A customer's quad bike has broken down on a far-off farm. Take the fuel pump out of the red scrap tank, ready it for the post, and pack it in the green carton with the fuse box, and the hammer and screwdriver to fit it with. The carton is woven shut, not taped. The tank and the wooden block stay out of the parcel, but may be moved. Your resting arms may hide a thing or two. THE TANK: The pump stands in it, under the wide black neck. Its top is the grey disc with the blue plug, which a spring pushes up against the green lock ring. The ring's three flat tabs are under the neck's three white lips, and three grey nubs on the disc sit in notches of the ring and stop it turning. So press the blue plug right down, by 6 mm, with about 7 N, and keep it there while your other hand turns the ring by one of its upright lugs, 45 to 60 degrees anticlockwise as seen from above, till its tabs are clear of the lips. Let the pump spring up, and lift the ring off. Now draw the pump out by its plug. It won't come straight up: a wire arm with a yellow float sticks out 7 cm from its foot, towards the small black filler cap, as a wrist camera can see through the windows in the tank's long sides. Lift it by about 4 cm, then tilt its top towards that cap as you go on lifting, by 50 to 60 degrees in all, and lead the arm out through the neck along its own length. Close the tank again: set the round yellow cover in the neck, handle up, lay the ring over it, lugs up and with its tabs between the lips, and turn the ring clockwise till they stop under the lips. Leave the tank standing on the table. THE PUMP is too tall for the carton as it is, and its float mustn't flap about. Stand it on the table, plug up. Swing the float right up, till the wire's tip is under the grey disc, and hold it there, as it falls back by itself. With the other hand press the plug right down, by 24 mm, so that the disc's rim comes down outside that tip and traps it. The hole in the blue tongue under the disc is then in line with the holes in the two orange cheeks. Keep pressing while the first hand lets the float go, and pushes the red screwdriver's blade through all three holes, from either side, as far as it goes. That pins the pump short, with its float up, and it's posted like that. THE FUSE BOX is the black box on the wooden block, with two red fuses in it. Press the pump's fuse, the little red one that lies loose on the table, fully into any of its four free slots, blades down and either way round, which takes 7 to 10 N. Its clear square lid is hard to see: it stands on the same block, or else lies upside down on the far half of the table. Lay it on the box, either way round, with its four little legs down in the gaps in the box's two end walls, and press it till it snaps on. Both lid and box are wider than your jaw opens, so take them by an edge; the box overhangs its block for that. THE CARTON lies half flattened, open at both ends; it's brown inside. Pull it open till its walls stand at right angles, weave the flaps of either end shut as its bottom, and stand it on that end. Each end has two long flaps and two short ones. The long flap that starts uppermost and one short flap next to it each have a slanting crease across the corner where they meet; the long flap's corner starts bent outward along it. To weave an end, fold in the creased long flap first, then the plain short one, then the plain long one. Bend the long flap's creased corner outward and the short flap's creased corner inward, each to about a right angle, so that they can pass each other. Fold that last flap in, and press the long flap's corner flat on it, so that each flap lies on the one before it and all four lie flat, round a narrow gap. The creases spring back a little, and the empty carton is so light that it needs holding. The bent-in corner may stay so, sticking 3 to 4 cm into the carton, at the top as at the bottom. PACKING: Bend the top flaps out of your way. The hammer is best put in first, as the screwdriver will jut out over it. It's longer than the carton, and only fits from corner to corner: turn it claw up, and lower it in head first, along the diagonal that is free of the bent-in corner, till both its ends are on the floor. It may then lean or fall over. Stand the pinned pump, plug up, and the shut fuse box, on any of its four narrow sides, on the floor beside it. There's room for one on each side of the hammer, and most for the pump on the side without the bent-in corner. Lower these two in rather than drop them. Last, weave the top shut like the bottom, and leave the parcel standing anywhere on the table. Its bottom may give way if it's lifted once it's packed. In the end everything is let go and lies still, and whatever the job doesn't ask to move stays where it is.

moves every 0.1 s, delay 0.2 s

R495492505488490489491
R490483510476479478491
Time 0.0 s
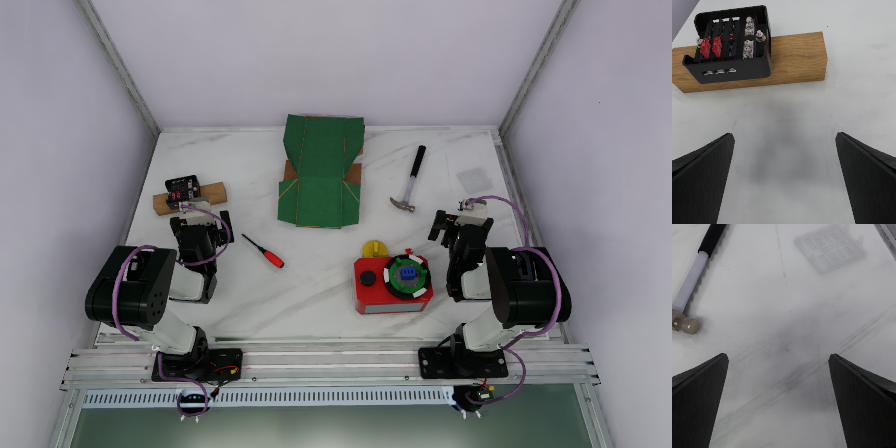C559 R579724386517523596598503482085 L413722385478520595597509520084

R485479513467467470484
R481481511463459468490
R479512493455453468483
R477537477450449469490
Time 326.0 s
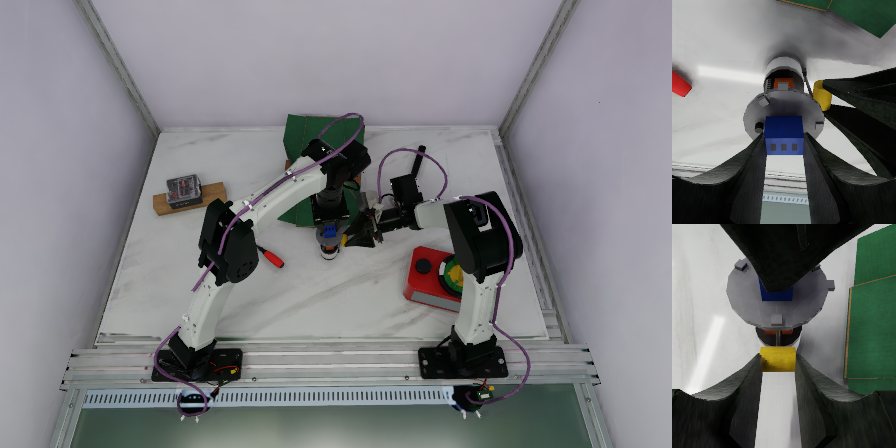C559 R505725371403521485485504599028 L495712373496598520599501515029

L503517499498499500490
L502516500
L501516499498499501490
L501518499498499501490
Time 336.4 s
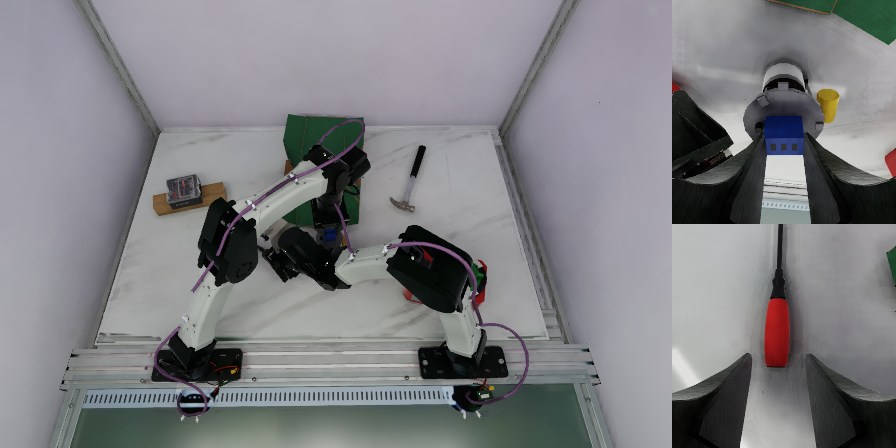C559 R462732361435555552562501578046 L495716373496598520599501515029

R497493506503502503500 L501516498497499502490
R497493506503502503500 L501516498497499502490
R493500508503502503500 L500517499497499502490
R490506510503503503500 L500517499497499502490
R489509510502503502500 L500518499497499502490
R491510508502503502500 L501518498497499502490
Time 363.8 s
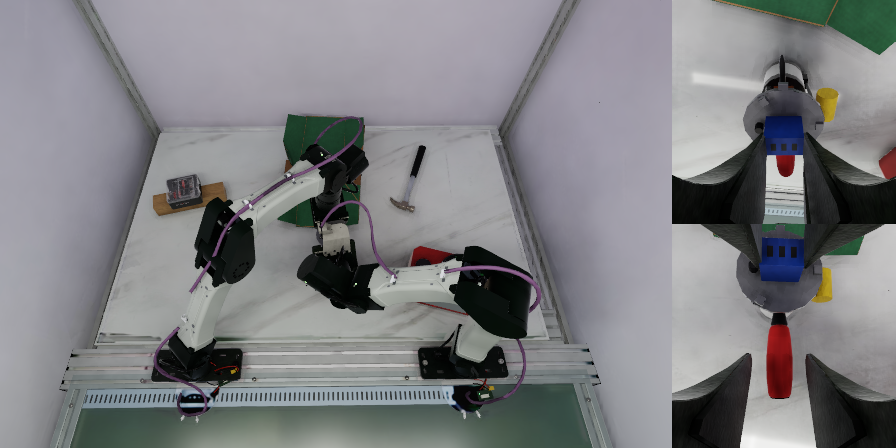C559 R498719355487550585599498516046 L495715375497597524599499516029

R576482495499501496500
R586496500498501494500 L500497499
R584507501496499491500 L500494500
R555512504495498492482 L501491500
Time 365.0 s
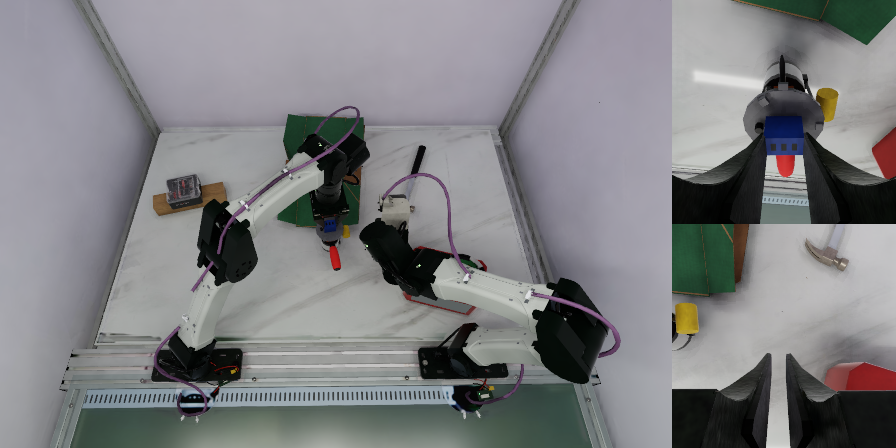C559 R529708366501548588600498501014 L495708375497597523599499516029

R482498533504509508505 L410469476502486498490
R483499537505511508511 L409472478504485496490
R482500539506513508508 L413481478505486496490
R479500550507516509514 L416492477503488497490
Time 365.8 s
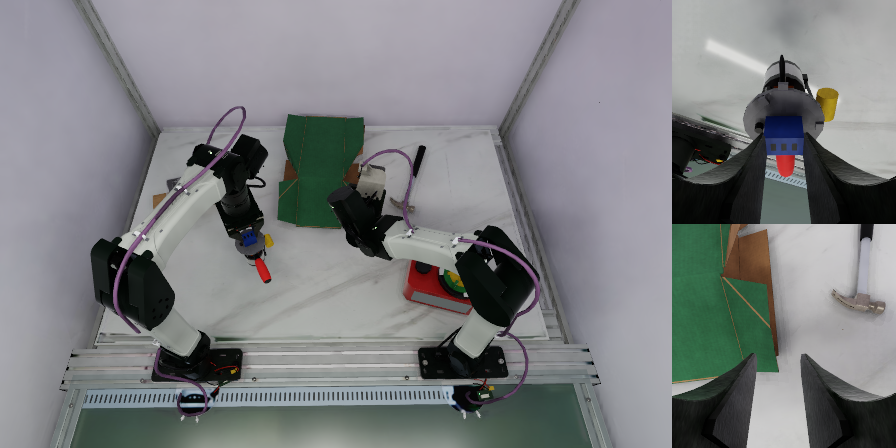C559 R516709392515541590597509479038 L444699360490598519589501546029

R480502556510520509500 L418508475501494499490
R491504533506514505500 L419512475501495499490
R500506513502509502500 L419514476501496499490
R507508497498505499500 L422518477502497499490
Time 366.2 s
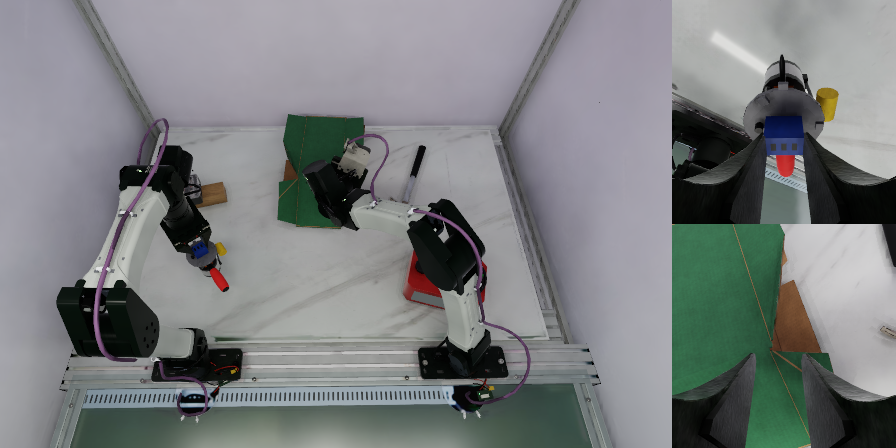C559 R506708413529533590590523463039 L417699351487598517579500561029

R506504495498503499500 L424520478502499500490
R504504496 L437524483502501500490
R503504496 L448528488502503500490
R503504496 L469534496502506499490
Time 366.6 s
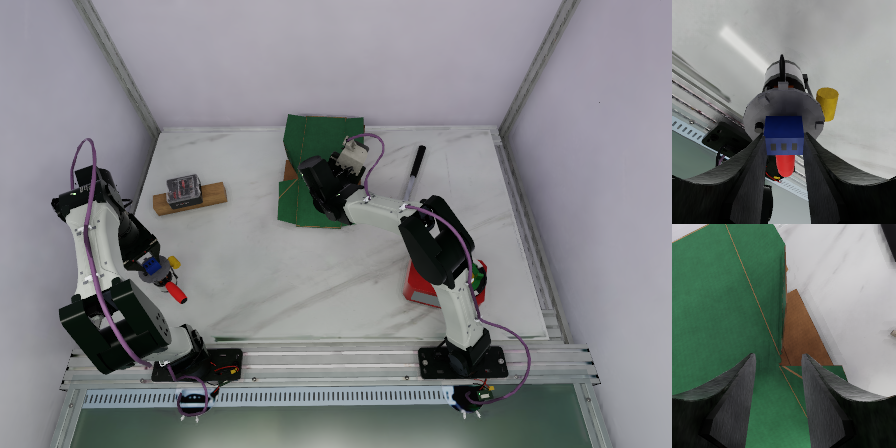C559 R506709415533532589588525459039 L390702342485598514568500573029

R503504496 L484538501502507499490
R503504496 L495533505503507500490
R503504496 L497527505503505500490
R503504496 L497522505503504501490
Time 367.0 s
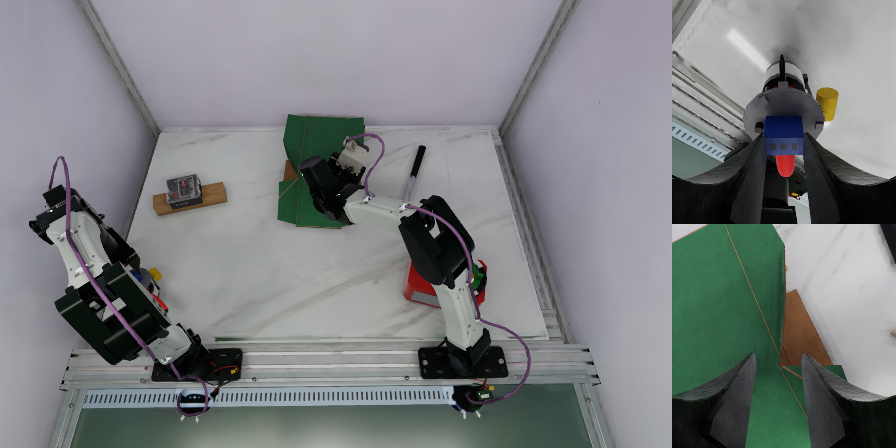C559 R506709415533532589588525459039 L380711339486598513568500573029

R502504496 L497520505503503501490
R501503497 L498520503502503500490
R501501498 L499520502502503500490
L499517502502503500490
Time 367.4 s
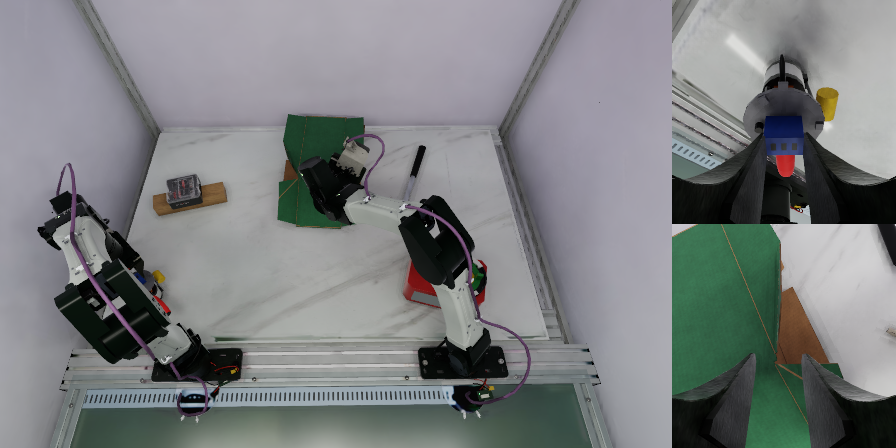C559 R507710415534532588587524458039 L380715340485598515569500572029

L499517502
L499515502
L499515502
L500515502
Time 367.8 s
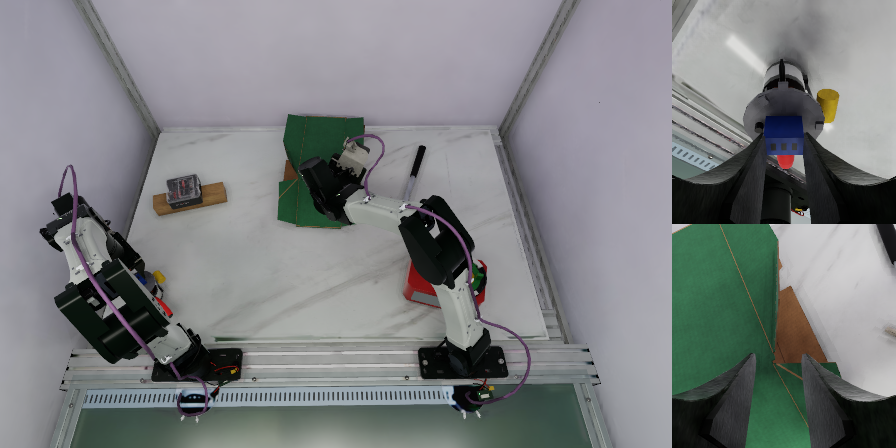C559 R507710415534533588587523458039 L380716340485598515570500572029

L499515502
L499515502
L500515502
R503496504 L500512501
R507493508499499498500 L500510501501501500490
R510493512 L500508501501501500514
R511492515499498498500 L500505500
R507495516499497498500 L500503500500500500516
R502498516499496499500 L500500499500500500505
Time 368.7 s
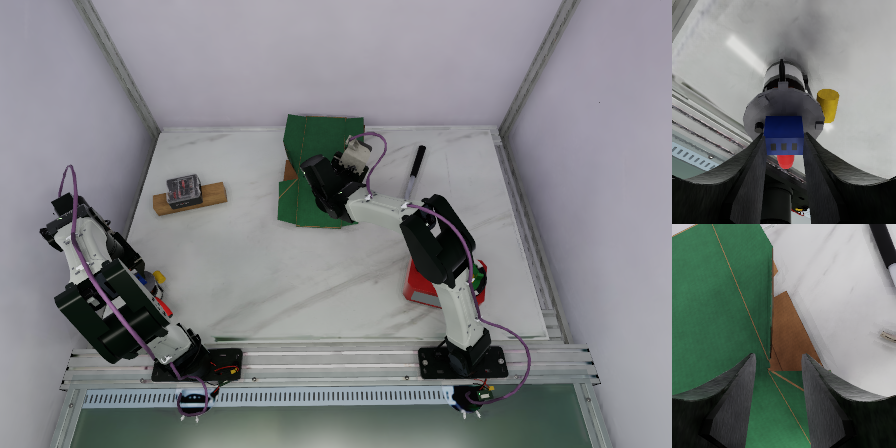C559 R510709416536533587587522456039 L380716340485598515570500572035

R498499517499495501493 L500490500
R496503518500495501493 L500479499
R497508519499495501492 L505469505504505501493
R497512519499496500500 L512466508507509502493
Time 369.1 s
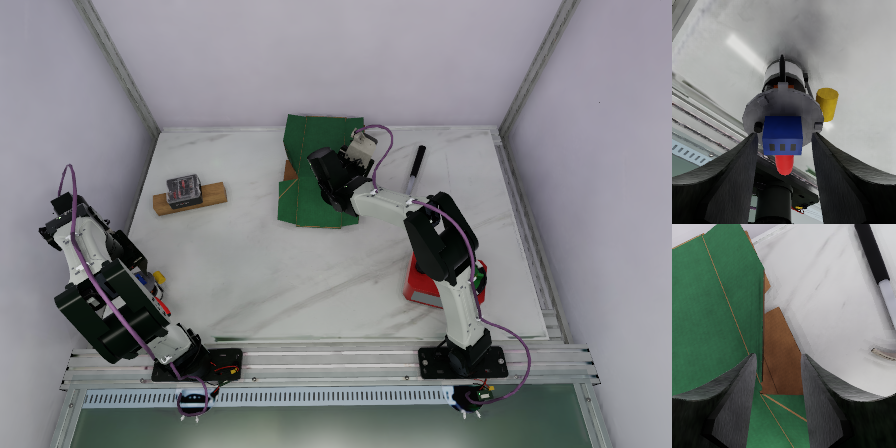C559 R513707420537532587587521455036 L380715340486598515570500572045

R494512515498495500500 L529462520516523505472
R493508511499495500500 L541457532524535509477
R491505507499495501500 L549453542530545511467
R491503506500495501500 L549452547533548513482
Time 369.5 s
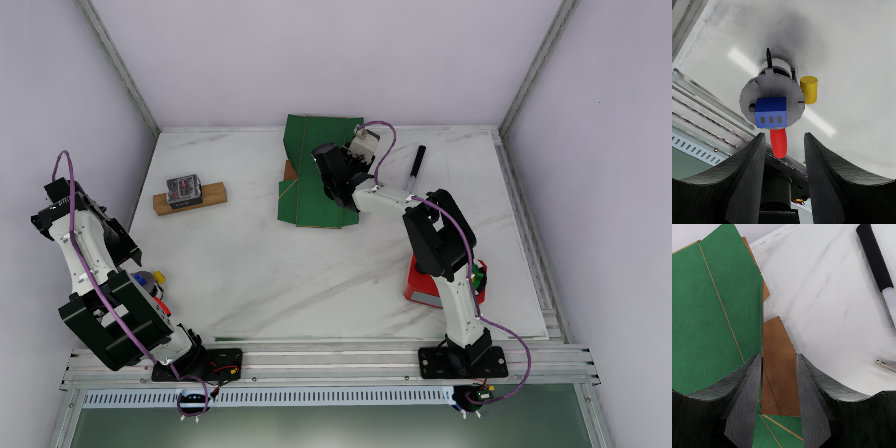C559 R515709424538532587587520455031 L383704344483596524576497564025

R491504506500496501500 L544456550533547513490
R492504506499496501500 L540458551534546513500
R492504505499496501500 L525471540525533510500
R492505505499496501500 L512482528517520507500
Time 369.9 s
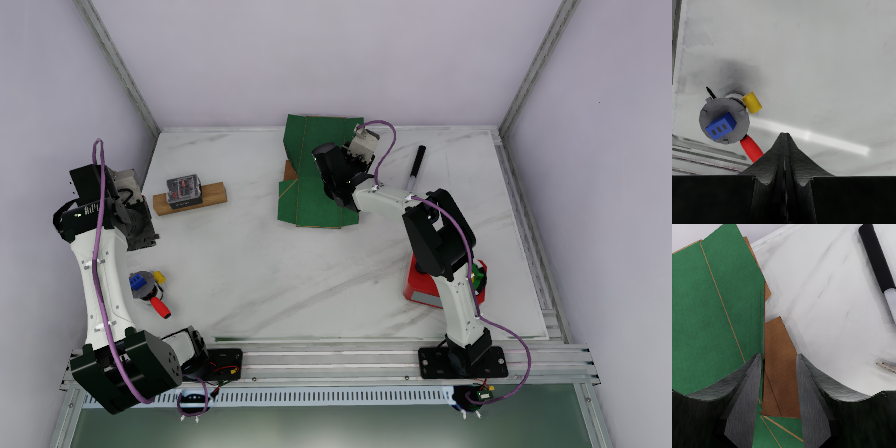C559 R515709424537532587587521455031 L399689355491582556597494524000

R493507504499496500500 L503493518510510504500
R493507504499496500500 L500498514507506503500
R493507504499496500500 L500499512506505502500
R493507504499496500500 L500500511505505502500
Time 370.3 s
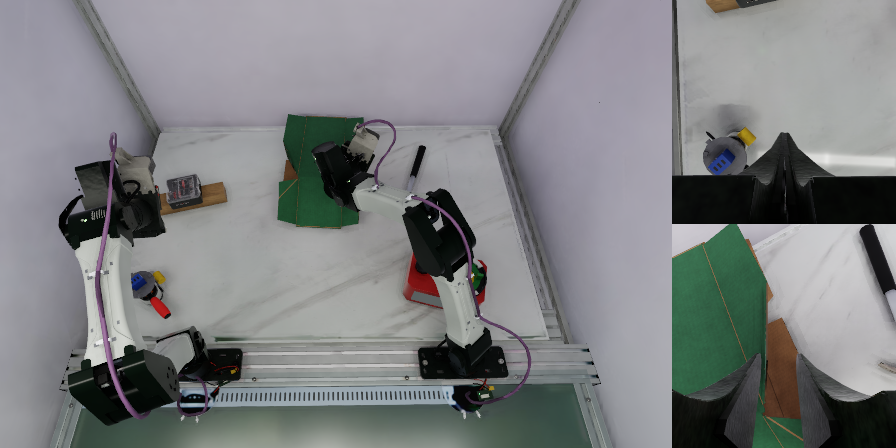C559 R514708424537532587587521455031 L404684360498573568600498505000

R493507504499496501500 L500500510505505501500
R494507504499496500500 L500500510505504501500
R495506503499497500500 L500500510505504501500
R497503502 L500500510505504501500
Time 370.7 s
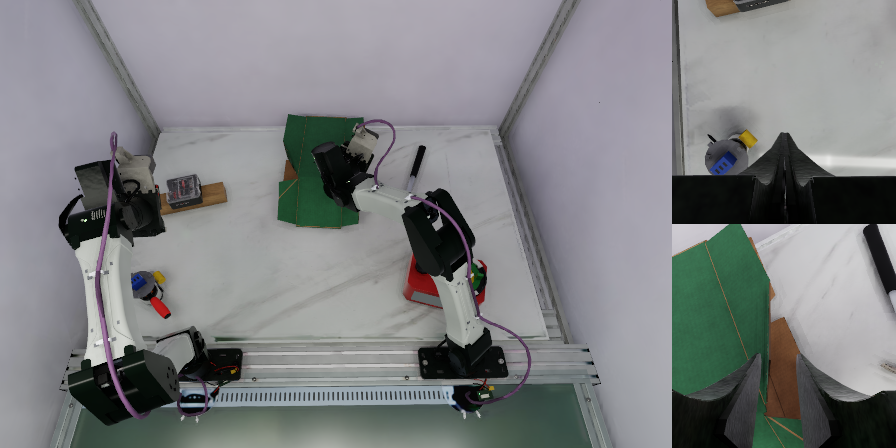C559 R514709425536532588588521456031 L404683361499573568600498503000

R498503502 L500500510505504501500
R498503502 L500500510505504501500
R498503502 L500500510505504502500
R498503501 L500500510505504502500
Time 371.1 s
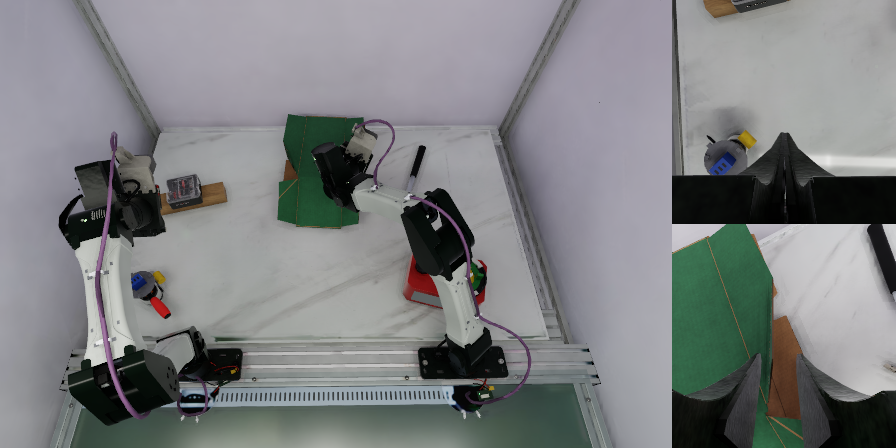C559 R513710425535532588588521457031 L404683361499573569600498503000

R498503501 L499501510505503502500
R498503501 L499501509505503502500
R499502501 L499501509504503501500
R499502501 L499501509504503501500
R499502501 L499501509504503501500
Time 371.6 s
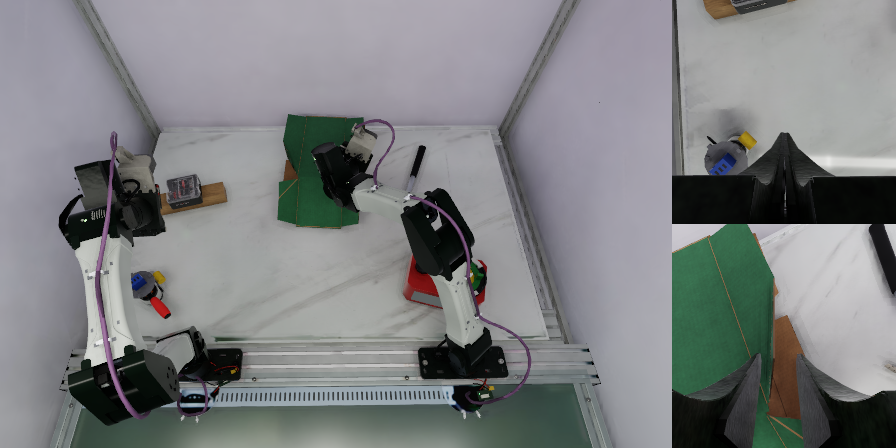C559 R513710425534533588588521458031 L404683361499572569600498503000

R499502501 L499501509504503501500
R499502501 L499501509504503501500
R499502501 L499501509504503501500
L500502508504503501500
L500503506502503501500
L501504503
L500502502
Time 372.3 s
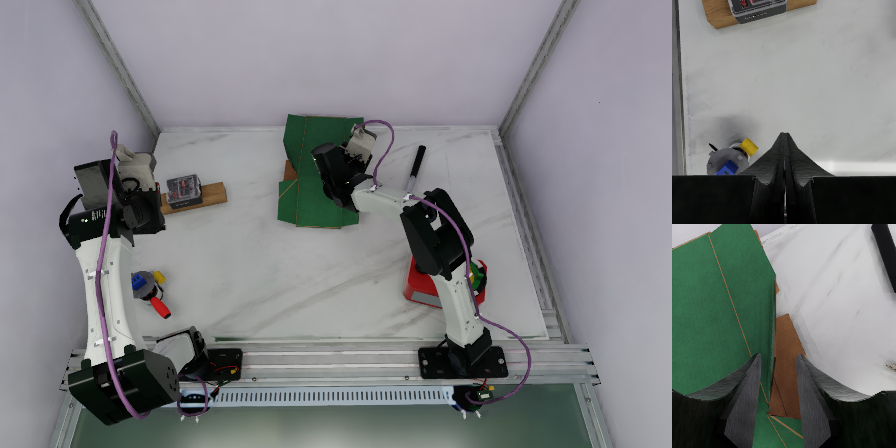C559 R513711425534533588589521458031 L404683363500570571600499501000

L500502501
L500503501
R500499500500500500470 L500503501
R500499500500500501470 L500503501
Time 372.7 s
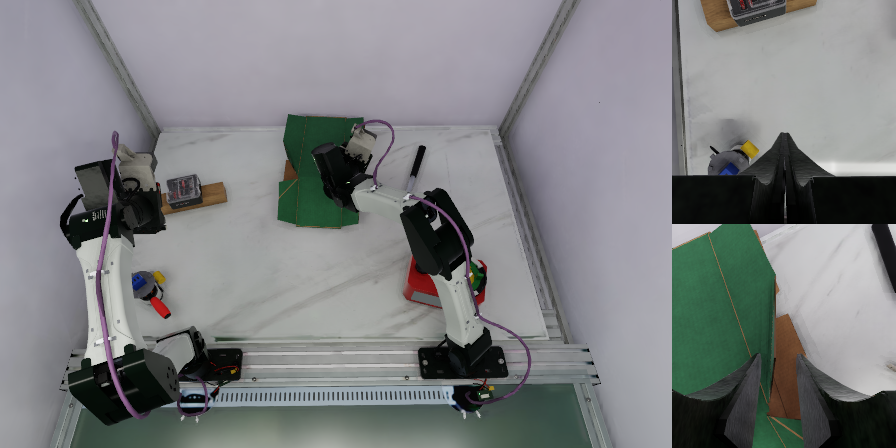C559 R513711425534533588589521458031 L404683363501570571600499500000

R500499500500500500481 L500503500
L500503500
L500503500
L500503500
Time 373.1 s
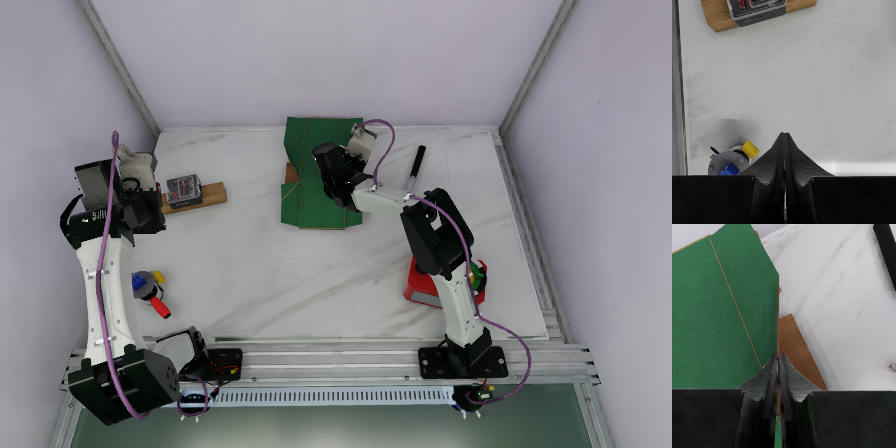C559 R513710425533533588589521459003 L404683363501570571600499500000

L500503501
L500503501
L500503500
L500503500
L500503500
L501503500
L501503500
L500503500
L500503500
L500503500
L500503500
L500502500
L500502500
L500502500
L500502500
L500502500
L500502500
L500502500
L500502500
L500502500
L500502500
L499502500
L500502500
L500502500
L500502500
R499500494500495500498 L500502500
R498500489500489500498 L500502500
R495501482499482499498 L500502500
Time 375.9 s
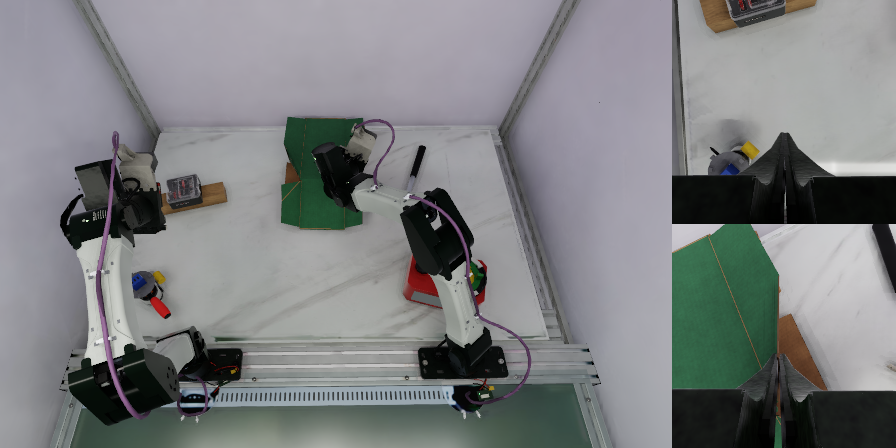C559 R513711425533533588589521459003 L404683363501570571600499499000

R492499477499476500498 L500502500
R486494477500471501498 L500502500
R481492479500469502498 L500502500
R477491481501466503498 L500502500
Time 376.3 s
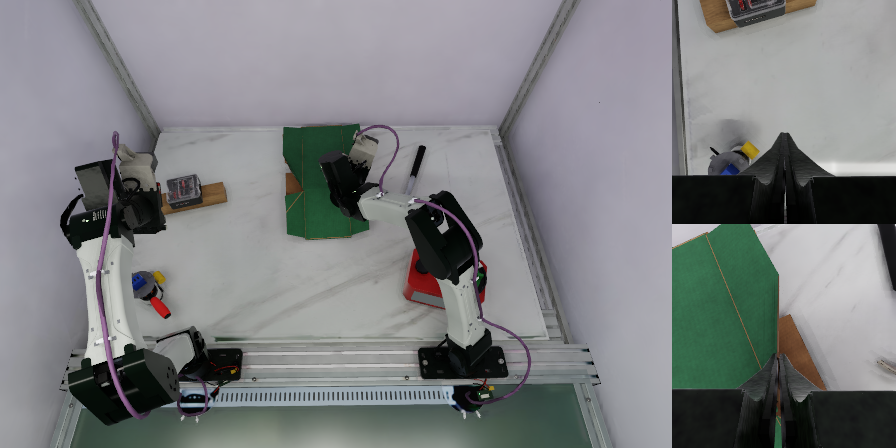C559 R514713420525534591593517468003 L404683363501570571600499499000

R474490481502464504498 L500502500
R472490481502463504498 L500502500
R470489481502463504498 L500502500
R467488481502462504498 L500502500
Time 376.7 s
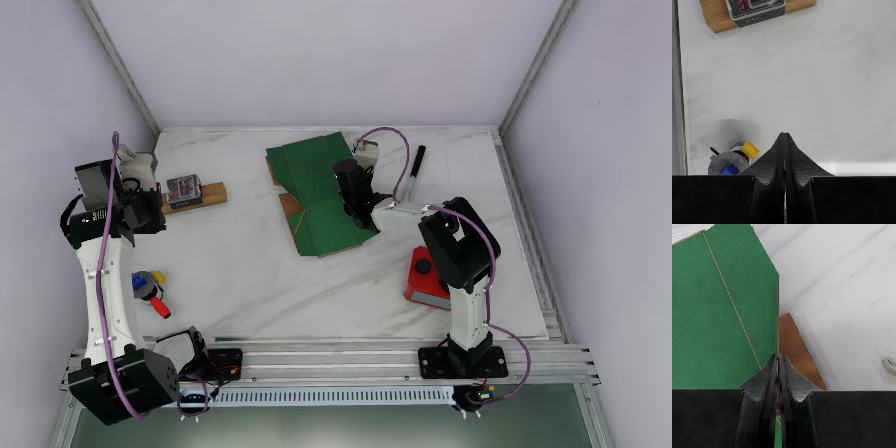C559 R511714415501537593598517492003 L404683363501570571600499499000

R467488481503461504498 L500502500
R466489480503461505498 L500502500
R466488480503461505498 L500502500
R464488479503461505498 L500502500
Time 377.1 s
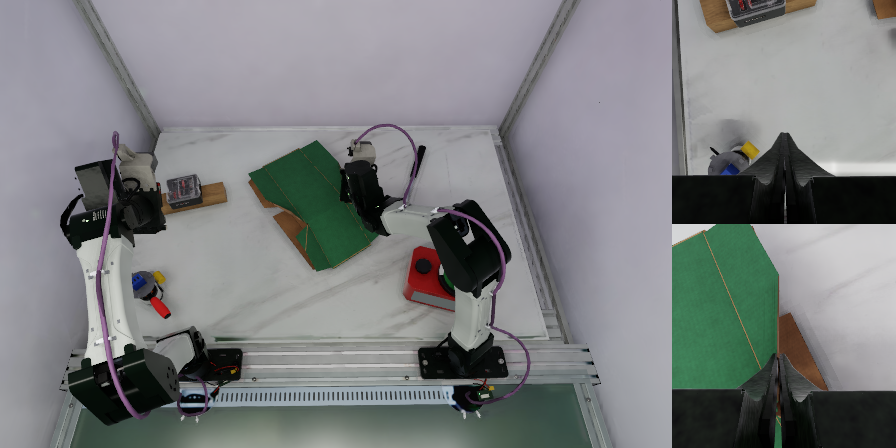C559 R505714411475539589596518520003 L404683363501570571600499499000

R463488478503460505498 L500502500
R462487479503460505498 L500502500
R461487481503460505498 L500502500
R459488484503460505498 L499502500
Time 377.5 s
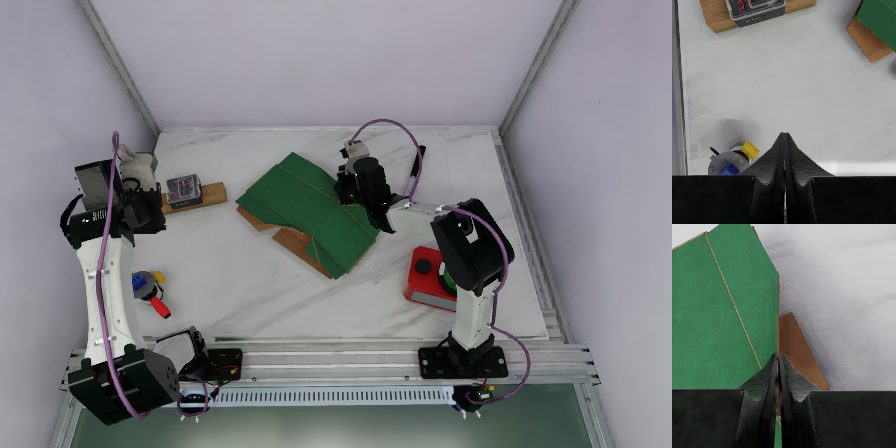C559 R499714408449540577586521546003 L404683363501570571600499499000

R459493484502460504498
R461499481500460503498
R463501479499460502498
R464501478499460502498
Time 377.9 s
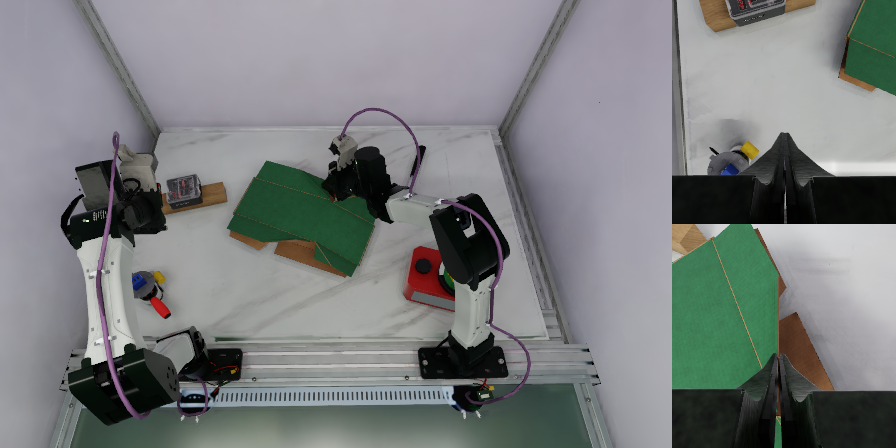C559 R490711407428536559568522570003 L404683363501570571600499499000

R466501477498460502498
R468502476498460502498
R469503474497460502498
R473504473496462502498
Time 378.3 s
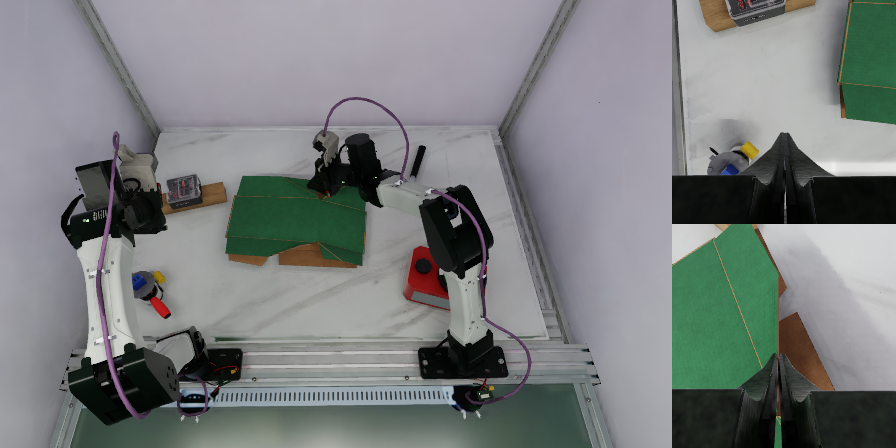C559 R480710406414536535544521587003 L404683363501570571600499499000

R476505472496464503498
R479505471495466503498
R482505471494467502498
R484505471494470502498
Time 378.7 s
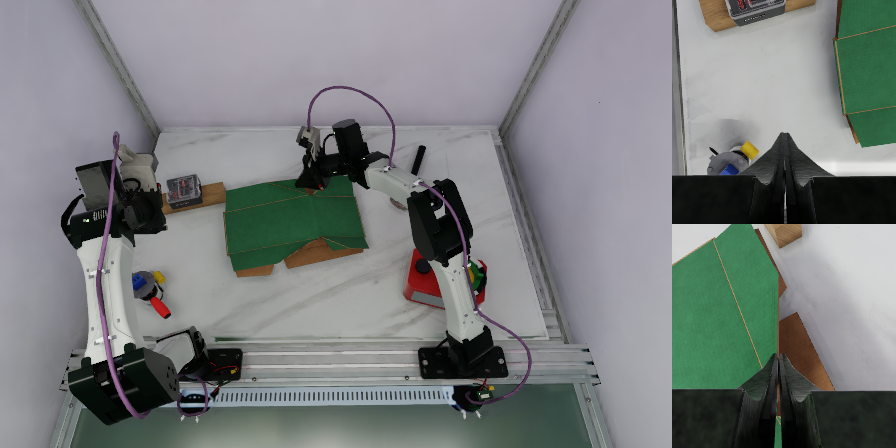C559 R472710406408537510519520596003 L404683363501570571600499499000

R485505469493471502498
R491505467492477503498
R495505469491483503498
R500505470490488503498
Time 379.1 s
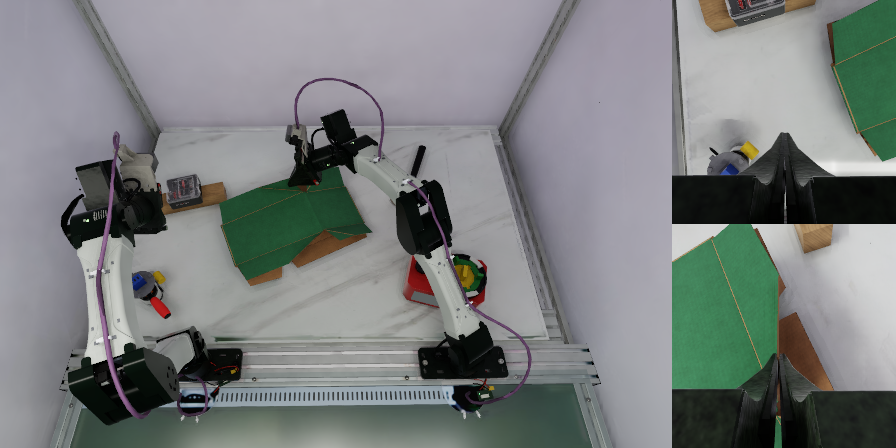C559 R467710407408538492499518598003 L404683363501570571600499499000

R499500476492490504498
R497498480494491505498
R496497481494492505498
R495496483495492506498
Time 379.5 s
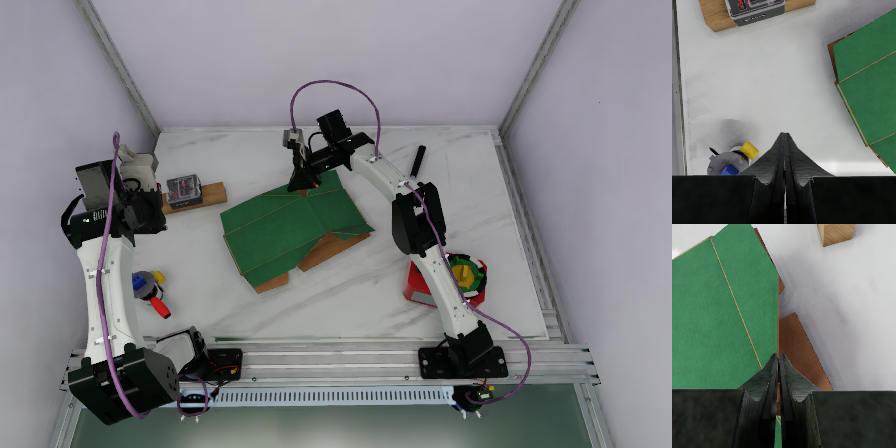C559 R467712403409540485493521597003 L404683363501570571600499499000

R495496484495492506498
R495495483495492506498
R495495483495492506498
R495495484495493506498
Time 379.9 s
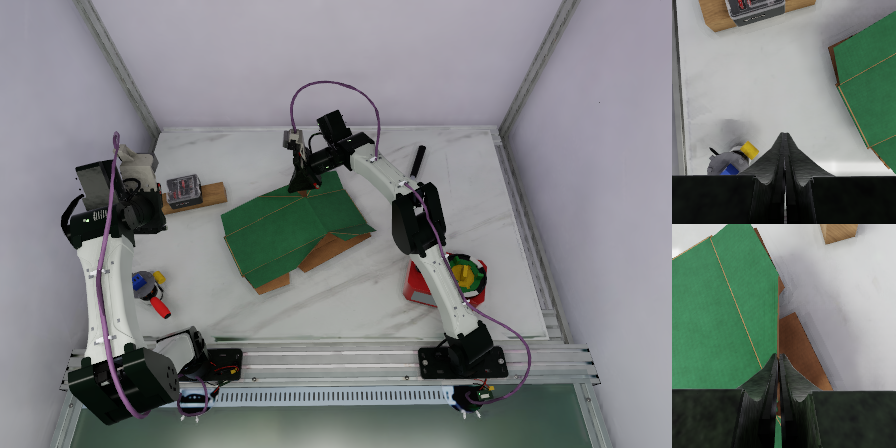C559 R467713403410540485493522597003 L404683363501570571600499499000

R495495484495493506498
R495495484495493506498
R495495484495493506498
R495495484495493506498
R495496485495493506498
R495496486495494505498
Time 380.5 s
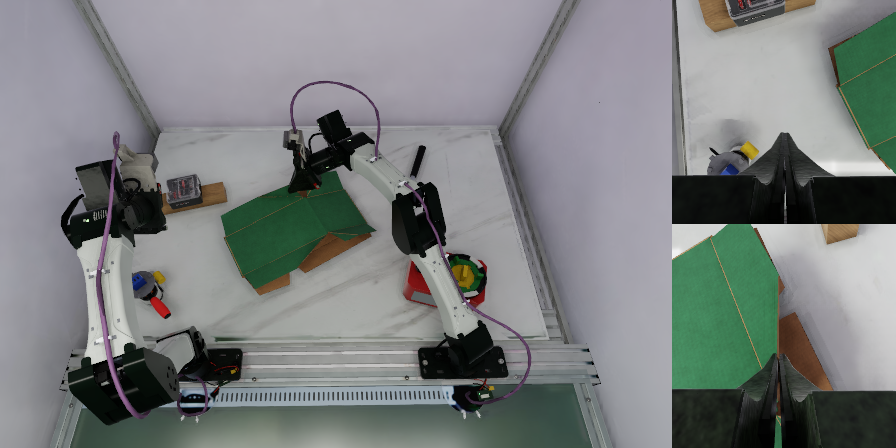C559 R467712403410540484492522597003 L404683363501570571600499499000

R497497489496495504498
R498498492497496504498
R499499493497497503498
R499499494497497503498
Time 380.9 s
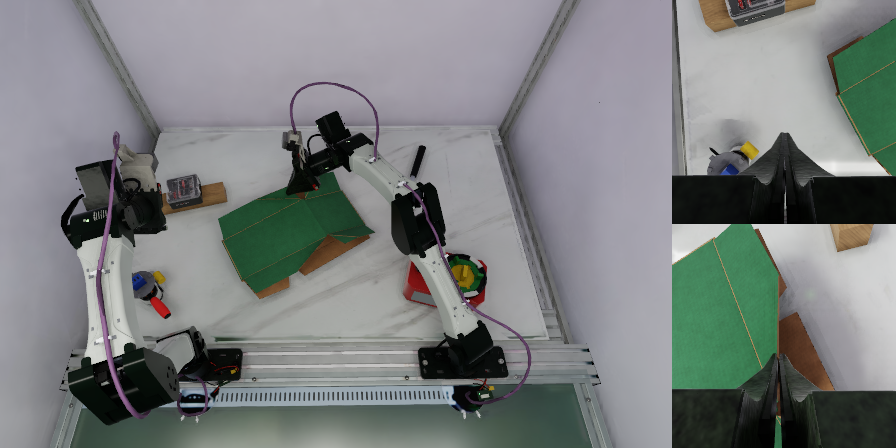C559 R466712401409537481489524597003 L404683363501570571600499499000

R499499494498497502498
R499498495498497502498
R499498495498497502498
R499498495498497502498
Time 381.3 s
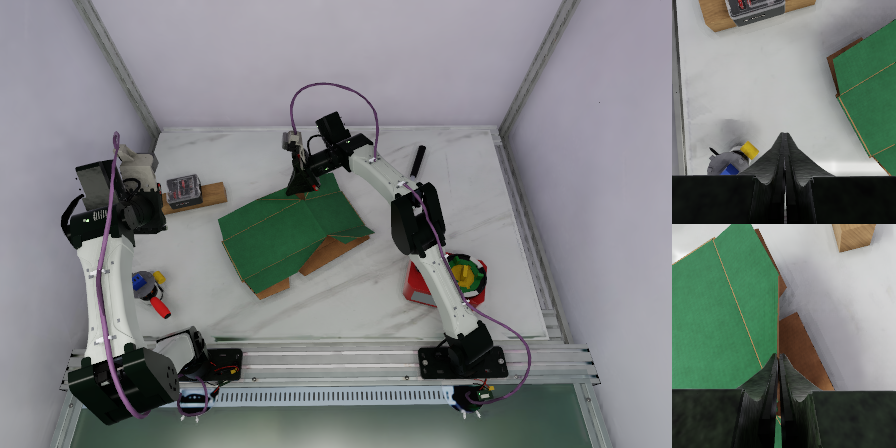C559 R466712400409536480488524596003 L404683363501570571600499499000

R499498495498497502498
R499498495498497503498
R499498496498498502498
R499498497498498502498
R499498497
R499498497
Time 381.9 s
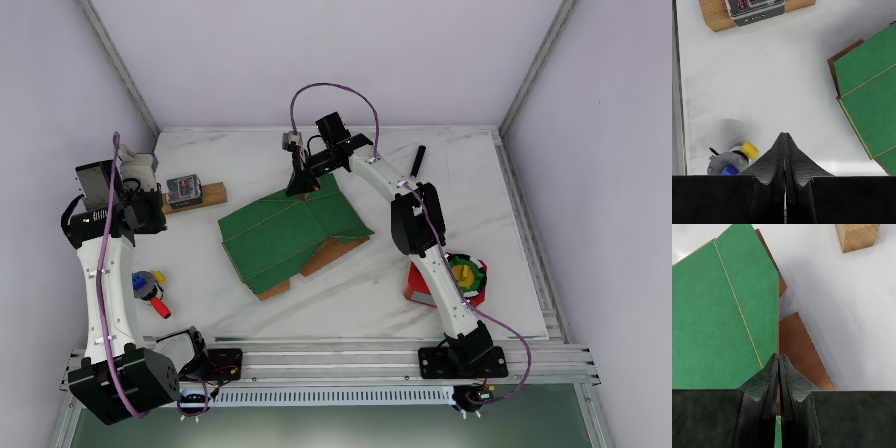C559 R466712400409536479487525596003 L404683363501570571600499499000

R499498497
R499498497
R499499497
R499498497
R499498497
R500503498499499501498
R501508499
R502512500499500500498
R503517501500500499498
R503515501500500499514
R502510502500500500513
R502509502500501500511
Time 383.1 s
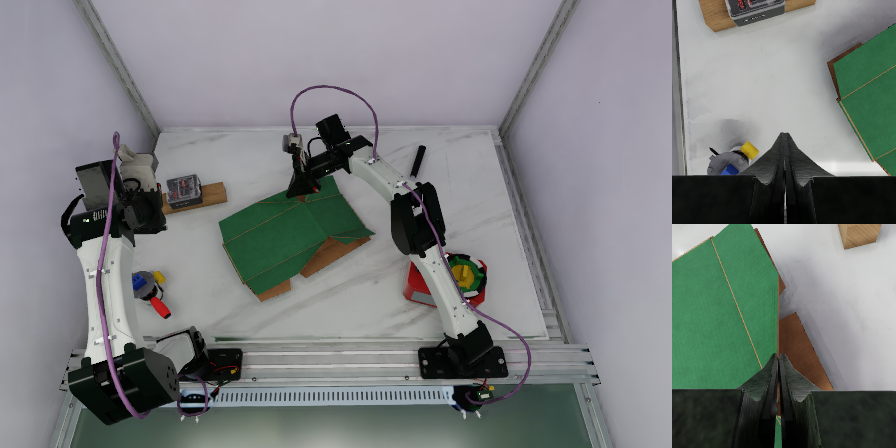C559 R466714399409536478487525596003 L404683363501570571600499499000

R502509502
R503509501
R502504502
R502503502500501500515
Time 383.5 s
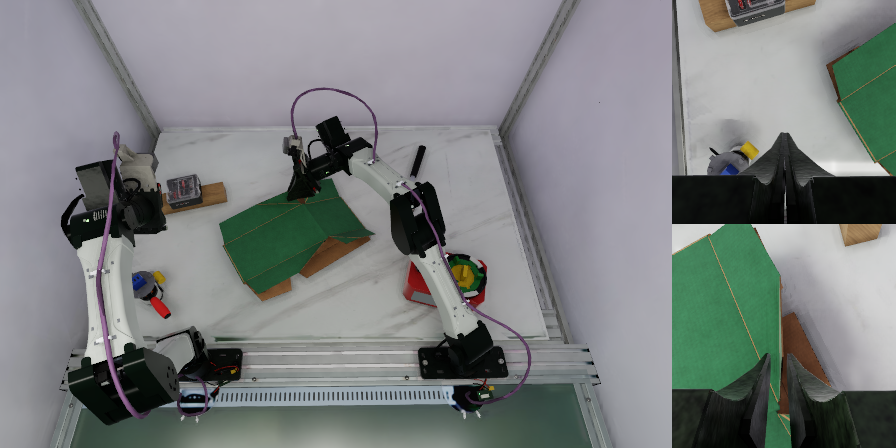C559 R467715399409536478487525596015 L404683363501570571600499499000

R502502502499501500515
R502502501499501499511
R503503501
R503502501
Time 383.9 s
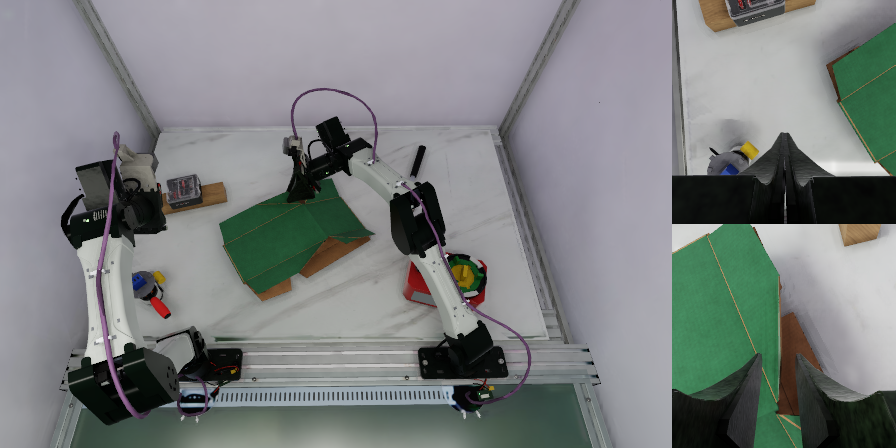C559 R466715400409536479487524596029 L404683363501570571600499499000

R503502501
R513494504
R523485506
R530470501504500496491
R534454496510500494491
R535440480522500487482
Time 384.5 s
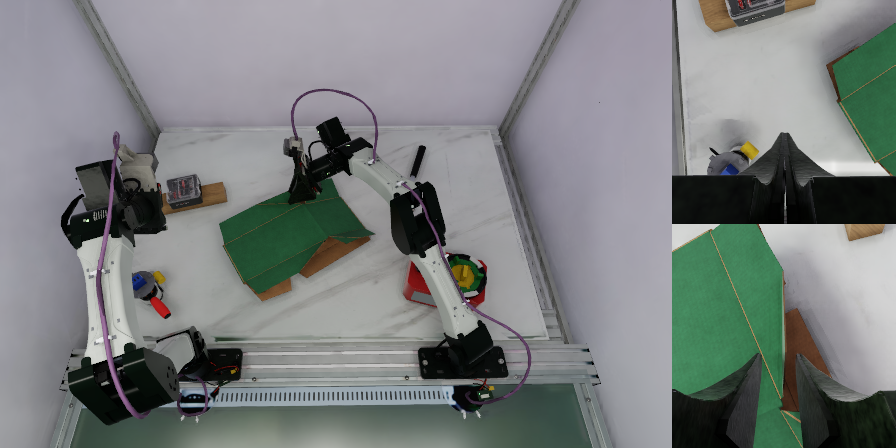C559 R468715399410537478487526596029 L404683363501570571600499499000

R535425464534500481488
R538429450547500475500
R537443441555499472508
R538479441559501471517
